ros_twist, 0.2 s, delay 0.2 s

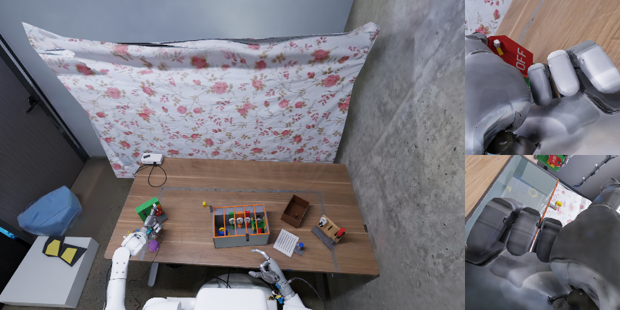R 263 -81 152, 13 99 -1, -98 13 13, 91, tips -66 -111 234, -62 -218 233, -22 -137 133, -3 -139 130, 16 -145 125. L 531 428 131, 86 -52 0, 1 0 -100, 72, tips -84 124 222, -87 212 220, -35 144 124, -15 144 123, 4 153 118. Camera -81 -19 1332, 65 3 -76, 3 -100 -2

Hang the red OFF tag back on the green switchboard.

right_twist: {linear: {x: 0.000, y: 0.000, z: 0.000}, angular: {x: 0.00, y: 0.00, z: 0.00}}
right_gripper: {position: 0.093}
right_thumb: {thumb_x: 0.000, thumb_y: 0.000, thumb_z: 0.000}
right_index: {index_x: 0.000, index_y: 0.000, index_z: 0.000}
right_middle: {middle_x: 0.000, middle_y: 0.000, middle_z: 0.000}
right_ring: {ring_x: 0.000, ring_y: 0.000, ring_z: 0.000}
right_little: {little_x: 0.000, little_y: 0.000, little_z: 0.000}
left_twist: {linear: {x: -0.038, y: -0.032, z: 0.015}, angular: {x: -0.01, y: -0.01, z: 0.01}}
left_gripper: {position: 0.029}
left_thumb: {thumb_x: 0.000, thumb_y: 0.000, thumb_z: 0.000}
left_index: {index_x: 0.000, index_y: 0.000, index_z: 0.000}
left_middle: {middle_x: 0.000, middle_y: 0.000, middle_z: 0.000}
left_ring: {ring_x: 0.000, ring_y: 0.000, ring_z: 0.000}
left_little: {little_x: 0.000, little_y: 0.000, little_z: 0.000}
